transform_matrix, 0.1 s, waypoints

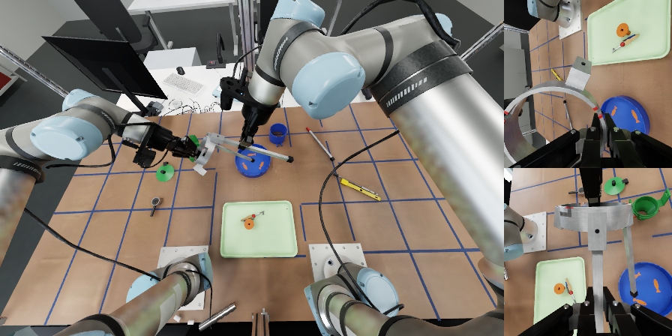R 440 28 426, -16 39 -91, 98 -6 -20, 13. L 442 189 363, -11 -70 -71, 3 71 -70, 8. Camera 182 -19 813, 41 4 -91, -2 -100 -5
right matrix: 0.138 0.977 -0.161 0.440 0.917 -0.065 0.393 0.028 0.374 -0.202 -0.905 0.426; gripper: 0.013
left matrix: -0.994 0.033 -0.105 0.442 0.098 0.711 -0.696 0.189 0.052 -0.702 -0.710 0.363; gripper: 0.008

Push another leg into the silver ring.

right matrix: 0.136 0.979 -0.153 0.438 0.888 -0.051 0.458 0.023 0.440 -0.198 -0.876 0.414; gripper: 0.032
left matrix: -0.995 0.030 -0.100 0.442 0.091 0.714 -0.694 0.188 0.050 -0.700 -0.713 0.363; gripper: 0.000
